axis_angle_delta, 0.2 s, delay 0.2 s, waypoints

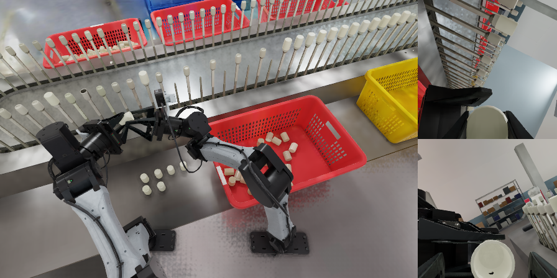R 266 233 374, -9 92 39, 85 27 -45, 65. L 263 256 375, 91 -34 -23, 34 32 89, 28. Camera -116 -4 874, 54 3 -84, 2 -100 -2

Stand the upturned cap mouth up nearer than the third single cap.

right position: 0.5 0.3 0.2; rotation: 0.20 -0.57 -0.80 1.7; gripper: 6.6
left position: -0.1 -0.1 0.2; rotation: -0.35 -0.94 0.01 0.3; gripper: 2.3
